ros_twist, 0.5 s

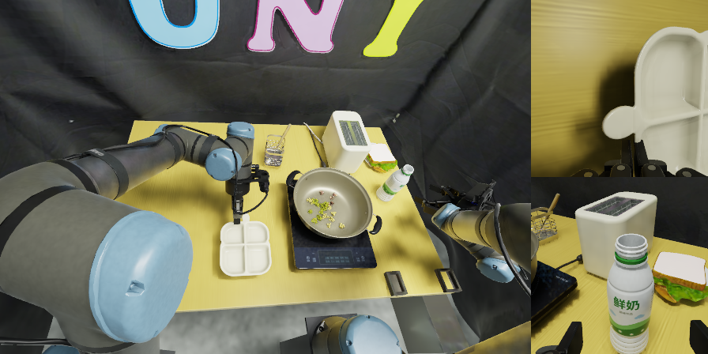R 422 -665 152, 78 45 -44, 51 -86 1, 88. L 370 -26 69, -44 0 -90, -90 -1 44, 6. Camera 0 0 854, 56 -14 -82, -8 -99 12

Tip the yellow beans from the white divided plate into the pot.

right_twist: {linear: {x: 0.000, y: 0.000, z: 0.000}, angular: {x: 0.00, y: 0.00, z: 0.00}}
right_gripper: {position: 0.088}
left_twist: {linear: {x: 0.000, y: -0.002, z: -0.065}, angular: {x: 0.01, y: -0.01, z: 0.01}}
left_gripper: {position: 0.002}
